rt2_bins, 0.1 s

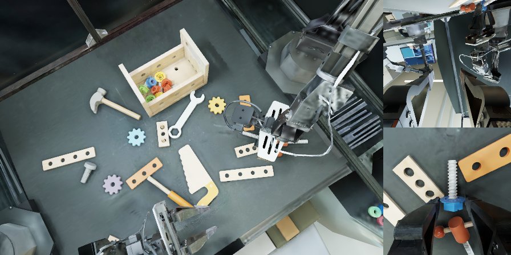R -114 -243 19, 8 7 -99, 59 -81 -1, 33. L -202 3 117, -22 -97 8, 96 -20 18, 40. Camera -120 -7 713, 20 -12 -97, -55 -84 -1

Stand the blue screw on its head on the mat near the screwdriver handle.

0 128 128 128 128 128 128 191 128 128 128 128 128 128 88
